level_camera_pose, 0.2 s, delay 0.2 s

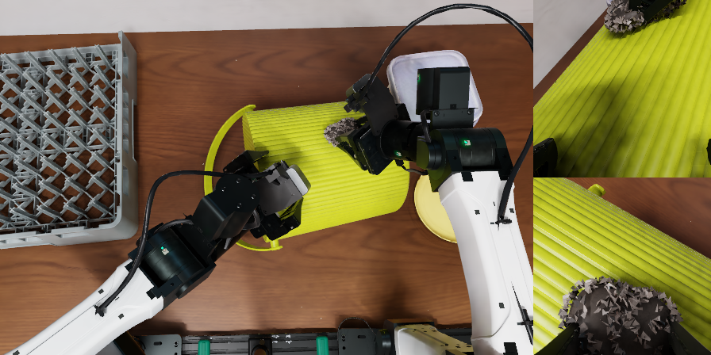R 138 627 286, -53 74 42, 72 12 69, 44. L 22 634 210, 56 53 64, 59 30 -75, 90. Camera 885, 0 95 32, 100 0 0
R534657322447574542572512569044 L506659302556553564559530425090

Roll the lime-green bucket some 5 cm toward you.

R535651320445569547571508570037 L507655302555552565560530426091
